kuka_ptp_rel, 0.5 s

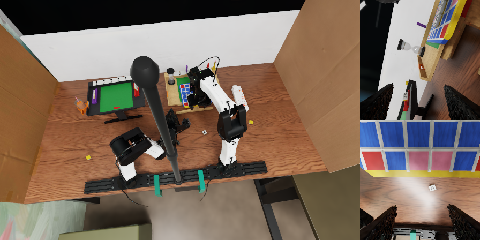R joints 17 104 99 -84 -2 13, 321 -144 182, 0 2 -100, 8 -100 -2, 62. L joints -59 101 27 76 -50 74, 306 -6 174, 99 -15 1, -4 -27 -96, 59. Camera -194 -10 1011, 48 -3 -88, -10 -99 -2

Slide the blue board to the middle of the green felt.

R: PTP_REL {A1 -2.14, A2 5.07, A3 2.51, A4 -2.53, A5 -0.65, A6 -0.52}
R: GRIP(62.3)
L: PTP_REL {A1 12.70, A2 -45.90, A3 -9.71, A4 -44.74, A5 3.18, A6 -30.92}
L: GRIP(59.8)
